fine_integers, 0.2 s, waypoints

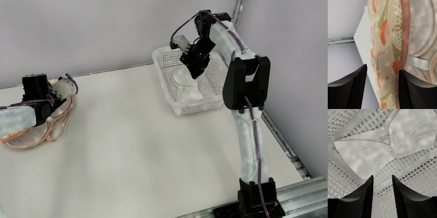R 511 -307 118, 29 29 -91, 80 -59 6, 32. L 528 289 102, 83 18 -53, -40 -49 -78, 46. Camera -122 -15 724, 62 -16 -77, -26 -97 0
51072,-30675,11843,-26226,-13492,-5986,3169,52757,28878,10179,-20537,10654,-9892,4571

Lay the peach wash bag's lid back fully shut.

48964,-30814,18101,-26356,-13160,-6852,2995,51817,28515,8560,-20683,10141,-9930,4611
